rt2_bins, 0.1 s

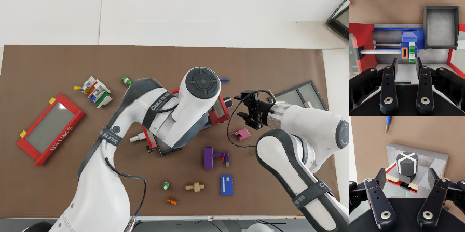R 596 -241 169, 37 38 -85, -83 -28 -49, 67. L 559 -45 191, -3 0 -100, -34 94 1, 35. Camera 451 20 890, 14 -2 -99, 0 -100 2

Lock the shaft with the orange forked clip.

0 128 128 128 128 128 128 58 128 128 128 128 128 128 151
